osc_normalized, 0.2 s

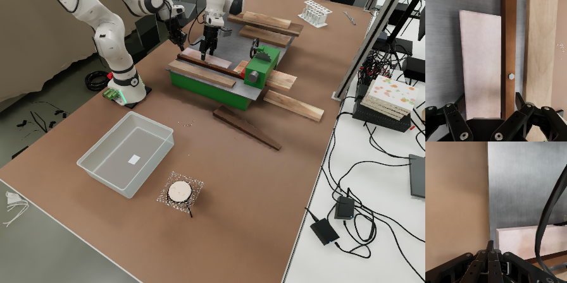R 105 -176 127, 32 1 -95, 95 1 32, 0. L 277 -194 125, 1 -37 -93, 0 -93 37, 88. Camera 862 -1145 868, -30 52 -80, 87 49 -1

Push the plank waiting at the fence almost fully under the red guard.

[0.090, -0.009, -0.012, -0.004, -0.002, -0.001, 0.99, 0.004, -0.031, 0.006, 0.000, 0.000, 0.000, -1.00]
